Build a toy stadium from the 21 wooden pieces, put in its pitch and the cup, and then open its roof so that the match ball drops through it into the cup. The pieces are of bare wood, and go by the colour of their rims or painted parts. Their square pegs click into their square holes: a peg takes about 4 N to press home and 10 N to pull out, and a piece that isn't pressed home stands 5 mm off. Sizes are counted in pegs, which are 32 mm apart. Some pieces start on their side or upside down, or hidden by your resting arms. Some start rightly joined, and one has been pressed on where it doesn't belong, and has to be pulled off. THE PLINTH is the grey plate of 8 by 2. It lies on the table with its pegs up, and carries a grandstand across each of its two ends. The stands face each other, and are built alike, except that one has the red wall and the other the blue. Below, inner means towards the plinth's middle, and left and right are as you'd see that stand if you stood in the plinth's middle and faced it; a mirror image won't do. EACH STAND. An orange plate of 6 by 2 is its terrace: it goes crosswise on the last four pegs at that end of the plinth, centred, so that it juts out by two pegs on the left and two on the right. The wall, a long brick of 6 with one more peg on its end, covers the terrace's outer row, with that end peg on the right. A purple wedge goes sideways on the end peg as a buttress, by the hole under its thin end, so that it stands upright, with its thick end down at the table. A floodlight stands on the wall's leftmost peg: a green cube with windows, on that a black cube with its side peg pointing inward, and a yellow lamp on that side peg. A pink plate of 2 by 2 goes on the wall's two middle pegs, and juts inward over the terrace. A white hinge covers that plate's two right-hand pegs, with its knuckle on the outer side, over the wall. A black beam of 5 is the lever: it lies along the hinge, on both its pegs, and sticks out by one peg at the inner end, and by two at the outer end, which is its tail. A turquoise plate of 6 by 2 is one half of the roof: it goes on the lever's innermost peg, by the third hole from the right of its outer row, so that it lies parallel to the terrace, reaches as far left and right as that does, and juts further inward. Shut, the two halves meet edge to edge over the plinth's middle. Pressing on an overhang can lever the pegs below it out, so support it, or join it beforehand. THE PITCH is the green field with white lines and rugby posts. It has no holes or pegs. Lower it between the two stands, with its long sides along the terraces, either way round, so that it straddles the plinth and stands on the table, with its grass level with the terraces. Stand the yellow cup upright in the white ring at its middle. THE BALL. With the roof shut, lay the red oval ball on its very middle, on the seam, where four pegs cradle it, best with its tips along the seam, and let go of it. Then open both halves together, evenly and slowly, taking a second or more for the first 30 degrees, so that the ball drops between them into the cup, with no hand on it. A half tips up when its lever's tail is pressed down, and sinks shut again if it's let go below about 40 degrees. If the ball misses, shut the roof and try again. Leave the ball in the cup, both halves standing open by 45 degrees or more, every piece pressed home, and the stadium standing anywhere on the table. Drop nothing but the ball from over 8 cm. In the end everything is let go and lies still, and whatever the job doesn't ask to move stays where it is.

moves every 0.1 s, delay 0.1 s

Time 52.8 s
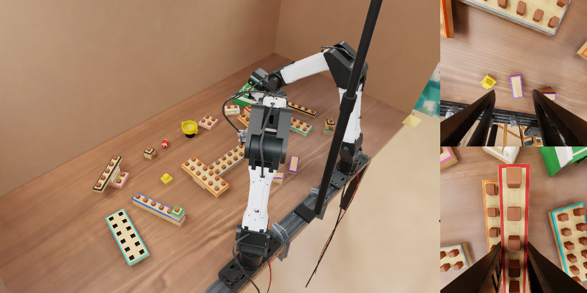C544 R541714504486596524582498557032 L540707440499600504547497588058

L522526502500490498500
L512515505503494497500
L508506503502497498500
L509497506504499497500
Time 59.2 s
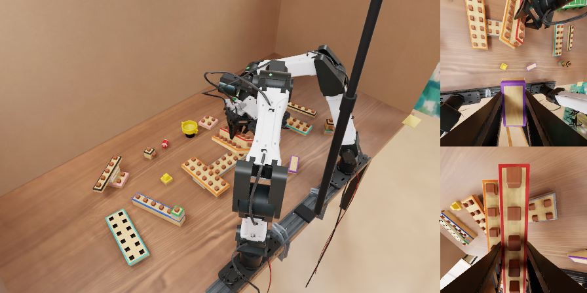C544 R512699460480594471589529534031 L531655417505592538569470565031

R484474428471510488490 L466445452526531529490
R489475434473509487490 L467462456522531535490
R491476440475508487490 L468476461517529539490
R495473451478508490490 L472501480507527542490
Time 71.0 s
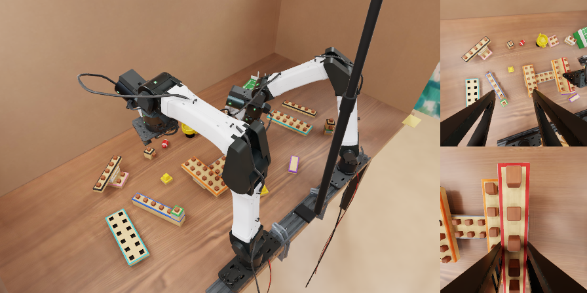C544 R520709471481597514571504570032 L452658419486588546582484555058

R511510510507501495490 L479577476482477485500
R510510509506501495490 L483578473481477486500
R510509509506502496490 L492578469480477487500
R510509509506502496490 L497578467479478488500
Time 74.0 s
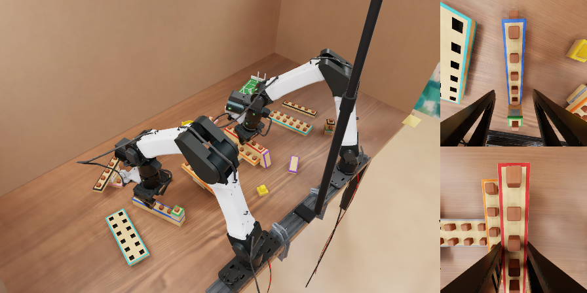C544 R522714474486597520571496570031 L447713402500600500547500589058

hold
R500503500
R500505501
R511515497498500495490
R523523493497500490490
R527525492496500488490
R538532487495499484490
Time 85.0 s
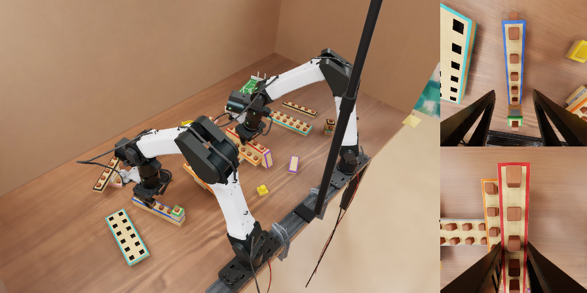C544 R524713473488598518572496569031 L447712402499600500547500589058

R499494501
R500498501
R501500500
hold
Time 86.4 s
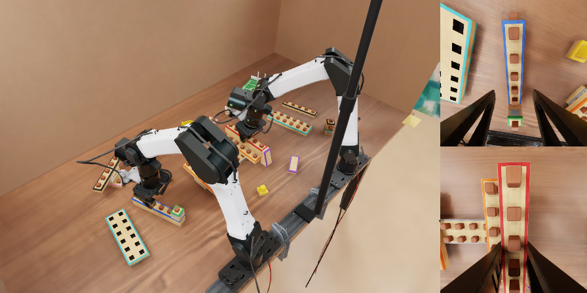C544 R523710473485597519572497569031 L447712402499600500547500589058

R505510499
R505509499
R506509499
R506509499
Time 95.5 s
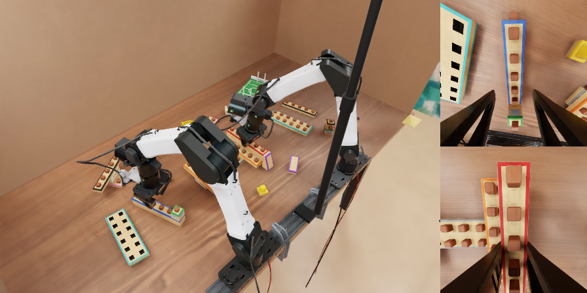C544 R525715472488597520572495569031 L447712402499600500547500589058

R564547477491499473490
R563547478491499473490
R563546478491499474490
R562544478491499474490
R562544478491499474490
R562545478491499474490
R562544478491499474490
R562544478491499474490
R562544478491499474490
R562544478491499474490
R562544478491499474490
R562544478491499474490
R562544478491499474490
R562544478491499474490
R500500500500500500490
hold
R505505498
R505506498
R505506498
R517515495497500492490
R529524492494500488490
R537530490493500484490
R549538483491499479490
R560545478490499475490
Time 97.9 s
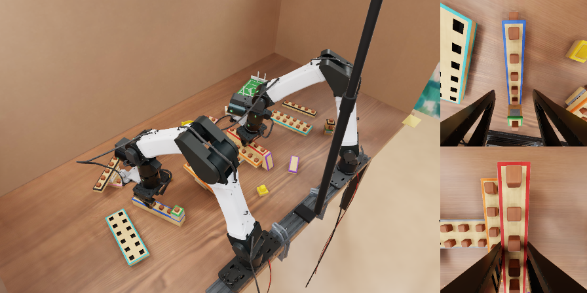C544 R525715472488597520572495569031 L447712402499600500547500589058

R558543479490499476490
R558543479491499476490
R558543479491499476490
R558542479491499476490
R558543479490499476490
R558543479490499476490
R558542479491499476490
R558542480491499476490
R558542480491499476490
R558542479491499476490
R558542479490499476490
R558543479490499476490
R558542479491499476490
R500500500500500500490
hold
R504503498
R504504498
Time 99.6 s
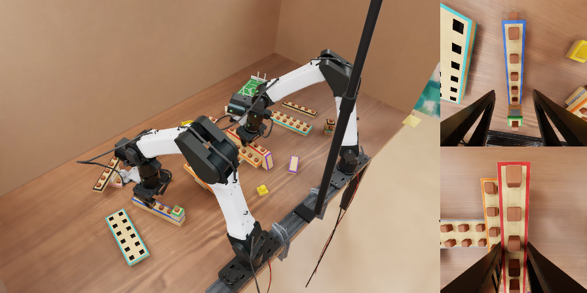C544 R525715472488597520572495569032 L447712402499600500547500589058

R504504498
R502496499500500499490
R499488500500500501490
R499486501
R499484503499500503490
R496485503499500504490
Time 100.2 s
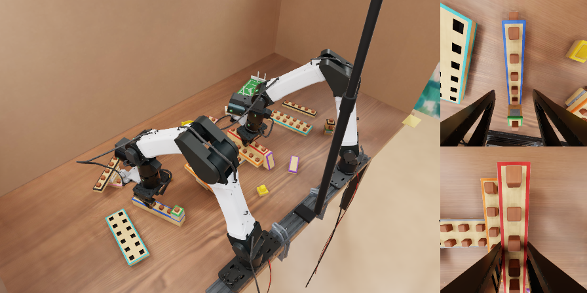C544 R526715472490598519572494569031 L447712402499600500547500589058

R495485503499500504490
R495485503500500504490
R494485503500500505490
R494486503501501505490
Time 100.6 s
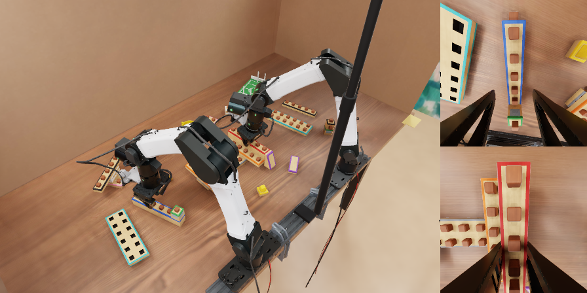C544 R526715472491598518572494569031 L447712402499600500547500589058

R494486502501501505490
R494486502501501505490
R494486502501501505490
R494487502501500505490
R495491501500500503490
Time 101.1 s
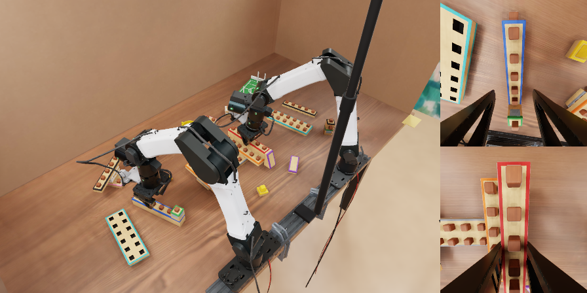C544 R526713473490598518572495569031 L447712402499600500547500589058

R498496500
hold
R501502499
R501502499
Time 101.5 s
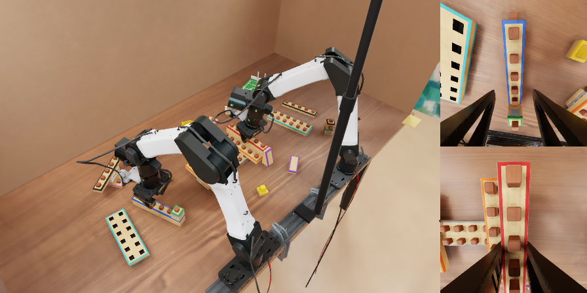C544 R524711473487597519572497569031 L447712402499600500547500589058

R501502499
R501502499
R501502500
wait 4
R503502498501500500490
R505503496
R508505495
R509507496502500500490
R506505498
R504504499
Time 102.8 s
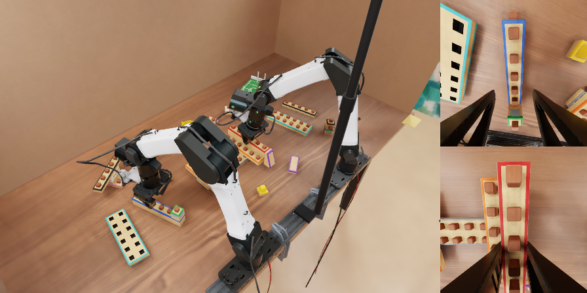C544 R526712473488598518572496569031 L447712402499600500547500589058

R503502499
R503501499
R503501499
R503501500
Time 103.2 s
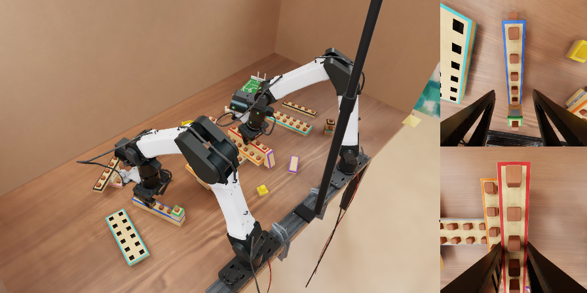C544 R526713472487598518572497569031 L447712402499600500547500588058

R503501499
R503500499
hold
hold
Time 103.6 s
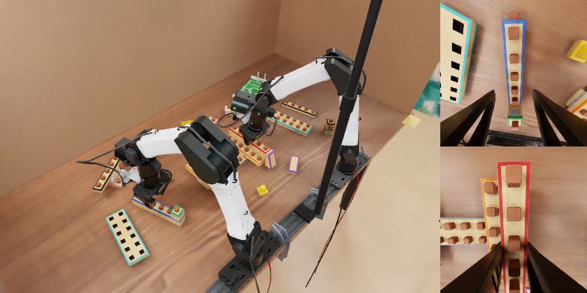C544 R527713473487597519572496569031 L447712402499600500547500588058

hold
hold
hold
hold
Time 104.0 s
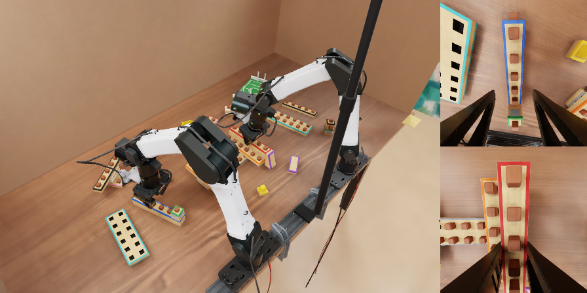C544 R527713472487597520573496569031 L447712402499600500547500588058

hold
R499501499499500501490
R498503497498500501490
R498503497
R499503497
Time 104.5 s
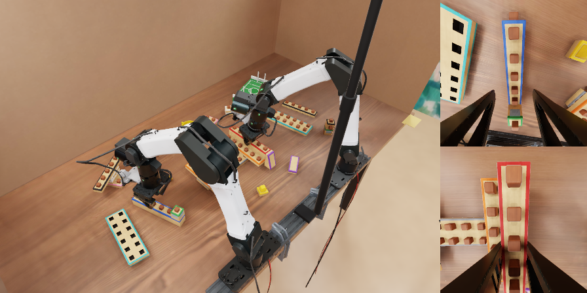C544 R527713472487597520573496568031 L447712402499600500547500588058

R500507497497500498490
R502512496497500497490
R501508497498500498490
R501505498
R501505498
R500505498
R501505498
R500505498
R501505498
R501505498
R500505498
R500505499
R499504499
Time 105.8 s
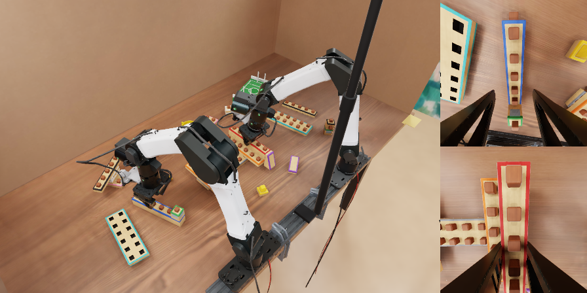C544 R527714472487597520573496568031 L447712402499600500547500588058

R499502500
R499502500
hold
hold
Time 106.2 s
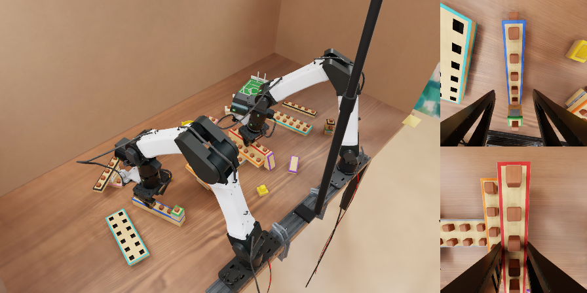C544 R527715472488597519573496568031 L447712402499600500547500588058

R498498501
R498498501
R498498501
R499498501
hold
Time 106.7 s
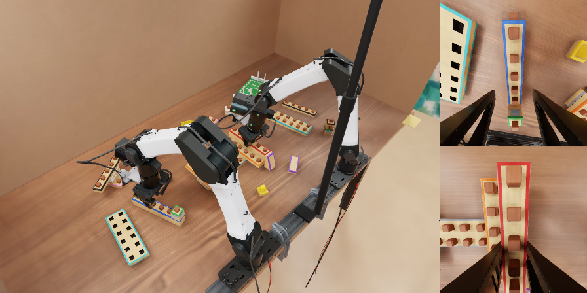C544 R527715472488598518573496568031 L447712402499600500547500588058

hold
R500501500501500501490
R500503499
R512513495500500496490
R524523492498500491490
R527526491497500489490
R538532487496499485490
R548540483495499481490
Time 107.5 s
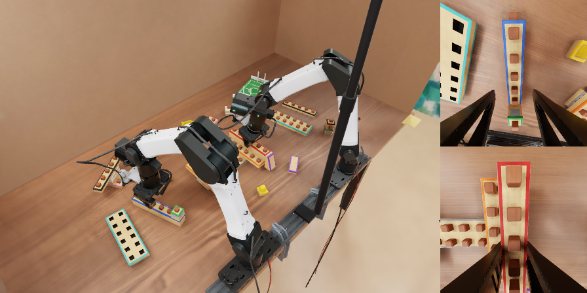C544 R527715472488598518573496568031 L447712402499600500547500588058

R550541482495499480490
R559547481493499477490
R559546481493499476490
R559546481493499476490
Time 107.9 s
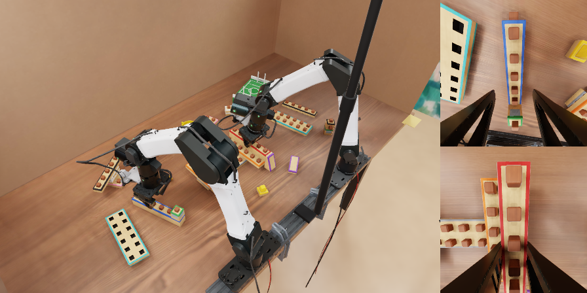C544 R527715472488597519573496568031 L447712402499600500547500588058

R558546481493499476490
R558546481493499476490
R558546481493499476490
R559546481493499476490
R558546481493499476490
R559546481493499476490
R559546481493499476490
R558546481493499476490
R559546482493499476490
R559546482493499476490
R558546482493499476490
R500500500500500500490
hold
R504503499
R504504499
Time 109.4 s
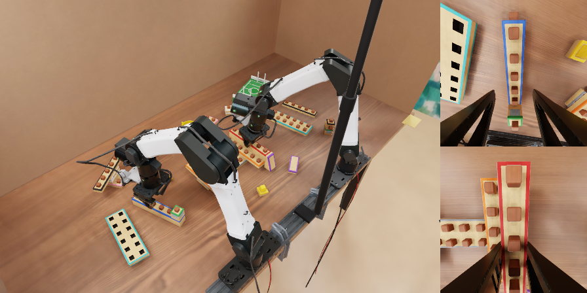C544 R527715472488597519573496568031 L447712402499600500547500588058

R504504499
R515514495498500493490
R527524491496500488490
R528525491495500487490
R540533486494499482490
R551540481493499478490
R556543479493499476490
R555542480493499477490
R566549476492499472490
R566549476492499472490
R565549476492499473490
R565549476492499473490
R565549476492499473490
R565549476491499473490
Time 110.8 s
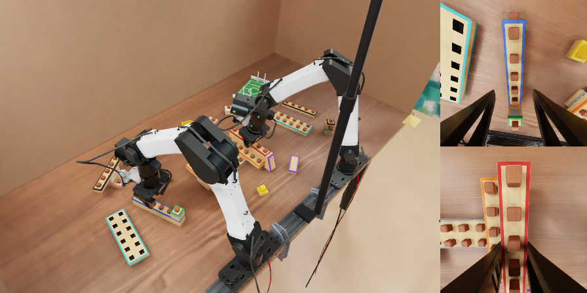C544 R527715472488597520573495568031 L447712402500600500547500588058

R565549477491499473490
R565549477491499473490
R565549476491499473490
R565549476491499473490
R565549477491499473490
R565549477491499473490
R565549476491499473490
R565549476491499473490
R500500500500500500490
hold
R504504498
R505504498
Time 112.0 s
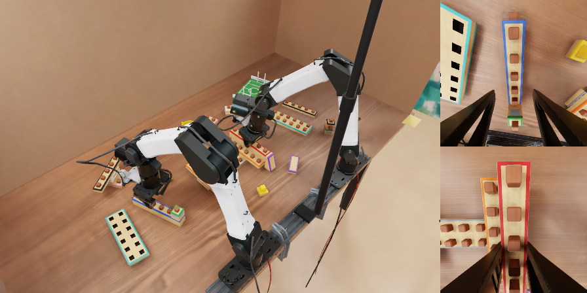C544 R527715471488597520573495568031 L447712402500600500547500588058

R505504498
R516514495497500493490
R528523491495500487490
R531526490495500486490
R542534485493499481490
R554541481492499477490
R562546478491499473490
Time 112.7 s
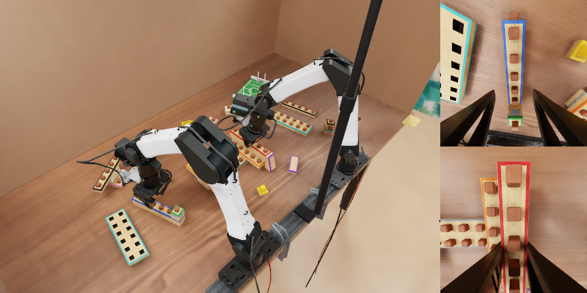C544 R527715471489597519574495567031 L447712402500600500547500588058

R560545479491499474490
R559544480492499475490
R559544480492499475490
R560544480492499475490
R560544480492499475490
R560544479492499474490
R560544479492499475490
R559544480492499475490
R560544480492499475490
R560544480492499475490
R559544480492499475490
R560544480492499474490
R560544480492499475490
R500500500500500500490
hold
R504503499
R504504499
R504504499
R516513495497500493490
R528522491495500487490
R534527489494500485490
R544534485493499480490
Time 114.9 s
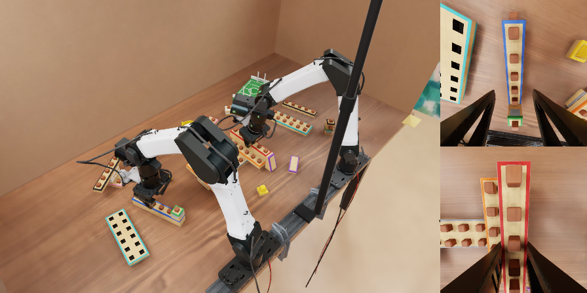C544 R528715471490598519574495567031 L447712402500600500547500588058

R556542480492499476490
R567548476490499471490
R565547478491499472490
R564546478491499473490
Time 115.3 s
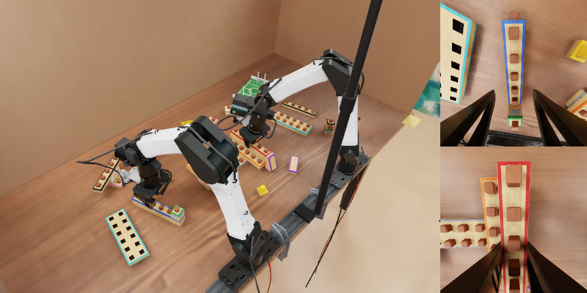C544 R528715471490598519574495567031 L447712402500600500547500588058

R564546479491499473490
R564546478491499473490
R564546478491499473490
R564546478491499473490
R564546478491499473490
R564546478491499473490
R564546478491499473490
R564546478491499473490
R564546478491499473490
R564546478491499473490
R564546478491499473490
R500500500500500500490
hold
R504503498
R505504498
R505504498
R501496500500500500490
R498487501500500501490
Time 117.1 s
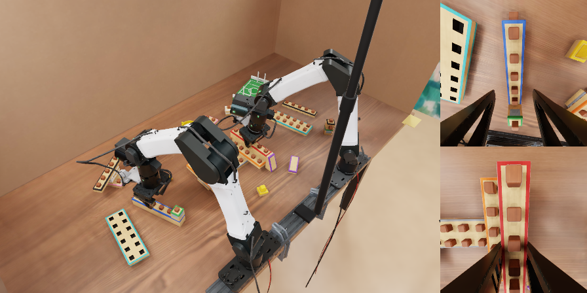C544 R528715471491598518574495567031 L447712402500600500547500588058

R498485501501500503490
R496484501502500505490
R495485502502500506490
R496485502502500506490
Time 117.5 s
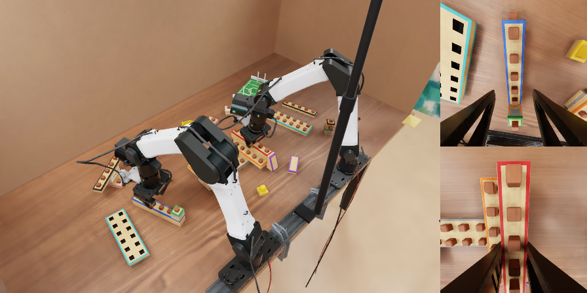C544 R529714470492598517574494567031 L447712402500600500547500588058

R496486502502500505490
R497487502502500505490
R497488502502500505490
R497488502502500505490
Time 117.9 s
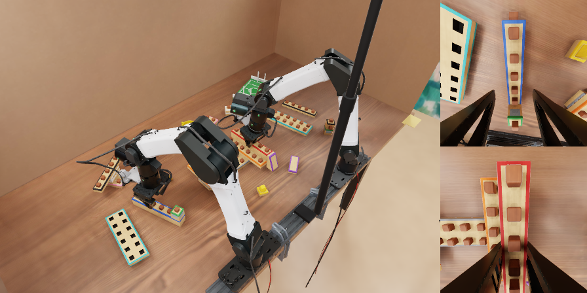C544 R529714470491598518574495567031 L447712402500600500547500588058

R498491501502500504490
R499496501
hold
R501502500
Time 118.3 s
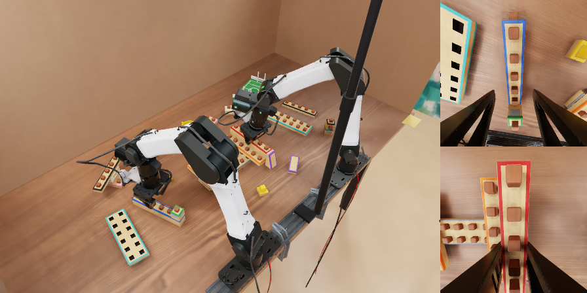C544 R528711471487597519574497567031 L447712402500600500547500588058

hold
hold
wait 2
R501501500
R502501500
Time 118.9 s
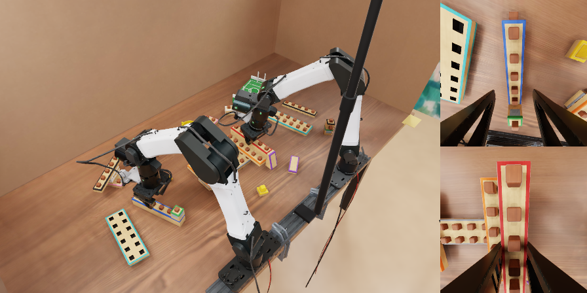C544 R528711471487597519574497567031 L447712402500600500547500588058

R502503499
R501503499
R501503499
R501503500
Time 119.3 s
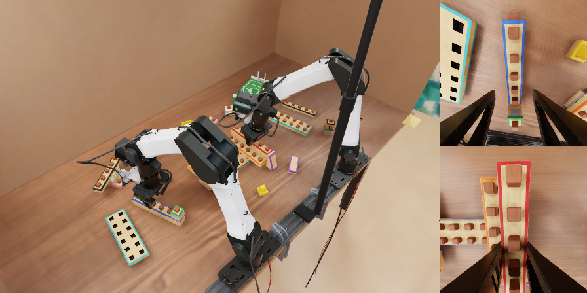C544 R529712471488597519574496567031 L447712402500600500547500588058

hold
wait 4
R499501501
R500502501
R500503500500500499490
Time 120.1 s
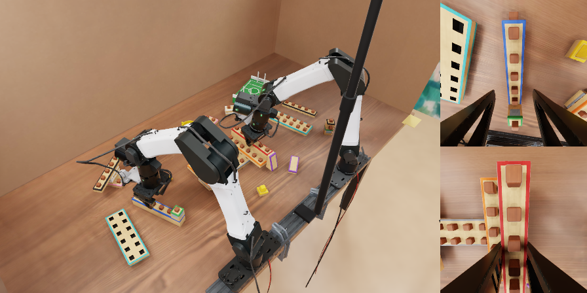C544 R529713471487597519574497567031 L447712402500600500547500588058

R502507500499500497490
R503511500499500496490
R502508500499500497490
R502505500
R502505500
R501505500
R501505500
R501505500
R501505500
R501505500
R500505500
R499503501
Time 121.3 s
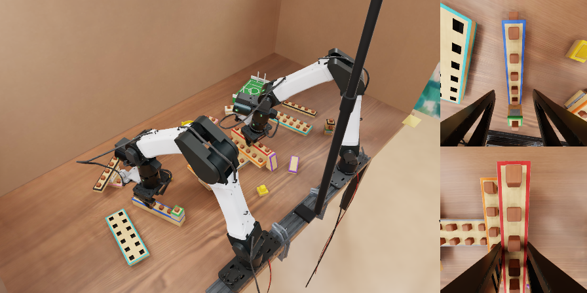C544 R529714471488597519574496567031 L447712402500600500547500588058

R498501501
hold
hold
hold
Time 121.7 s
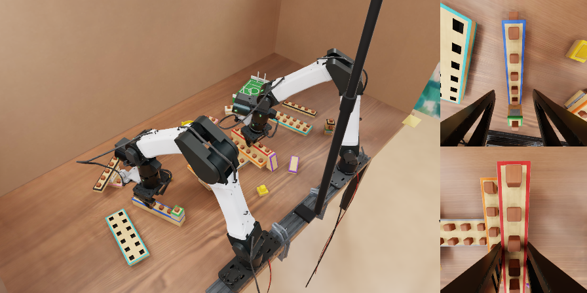C544 R529714471489598519574495567031 L447712402500600500547500588058

hold
hold
R499498501
R499498501
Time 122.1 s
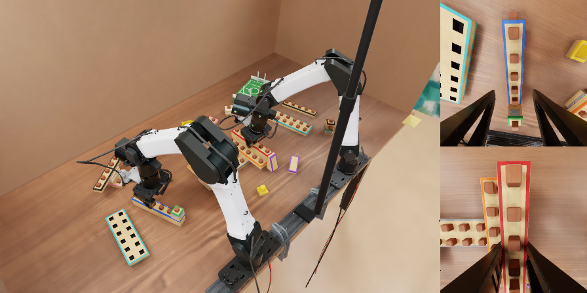C544 R529715470490598518574495567031 L447712402500600500547500588058

R500500500501500502490
R500503499502500502490
R512513495500500496490
R526523490497500490490
R528523490496500489490
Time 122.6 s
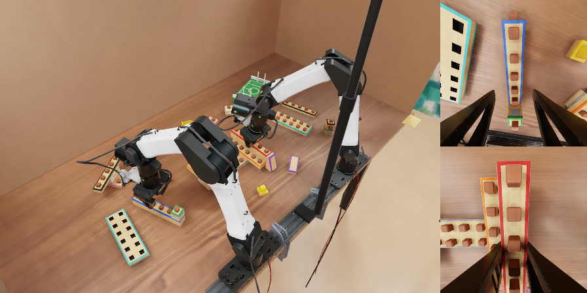C544 R528715471489597519574495567031 L447712402500600500547500588058

R538530486495499485490
R549538482494499480490
R549538482494499480490
R559544480492499477490
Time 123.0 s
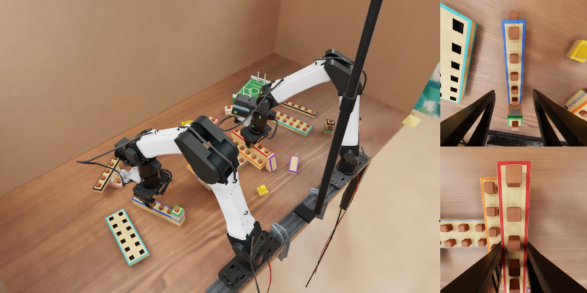C544 R529715471489597520574495567031 L447712402500600500547500588058

R559543480492499477490
R558543480492499477490
R558543480492499477490
R558543480492499477490
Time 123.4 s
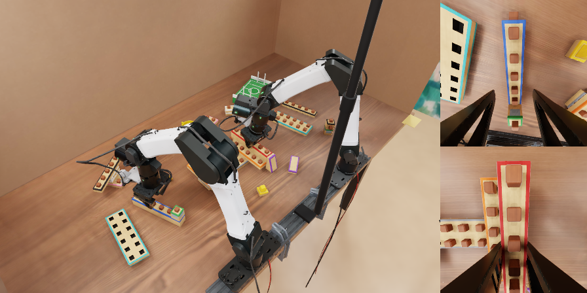C544 R529715471488597520574495567031 L447712402500600500547500588058

R558543480492499476490
R558543480492499476490
R558543480492499476490
R558543480492499476490
R558543480492499476490
R558543480492499476490
R558543480492499476490
R558543480492499476490
R558543480492499476490
R500500500500500500490
hold
R504503499
R506504498
R505504498
R516513495497500493490
R527523491496500488490
R528524490495500487490
R539532485494499483490
R551539480493499478490
R556542479492499476490
R566548475492499472490
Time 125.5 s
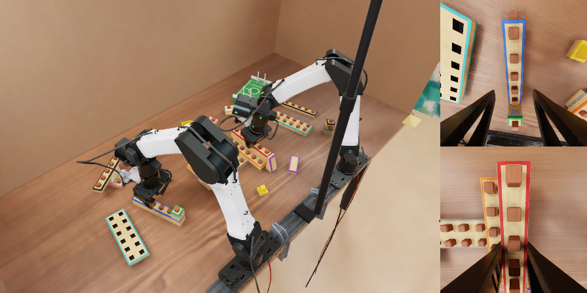C544 R529715471488597520574495567031 L447712402500600500547500588058

R566548475491499472490
R565548476491499473490
R565547476491499473490
R565547476490499473490
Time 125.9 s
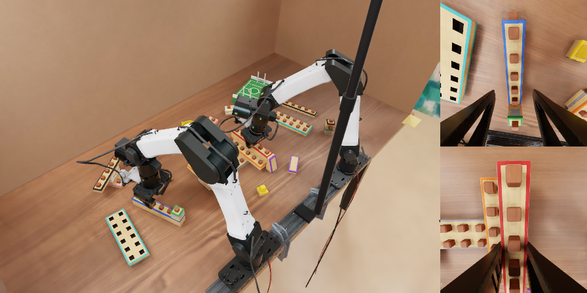C544 R529715470489597522575494566031 L447712402500600500547500588058

R564547476490499473490
R564547476490499473490
R564547476490499473490
R564547476490499473490
R564547476490499473490
R565547476490499473490
R564547476490499474490
R564547476490499473490
R565547476490499473490
R500500500500500500490
hold
R504504498
R505504498
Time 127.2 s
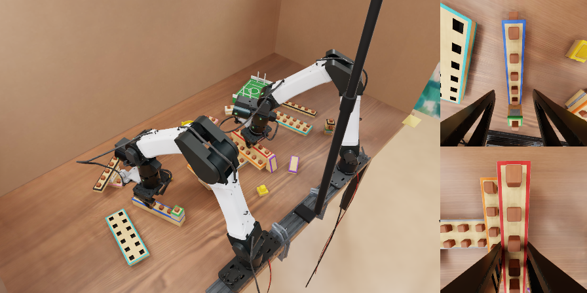C544 R529715470489597522575494566032 L447712402500600500547500588058

R505504498
R504507500498500499490
R503509502496500500490
R506511500496500498490
R508512498495500497490
R510514497496499496490
R512516496496499495490
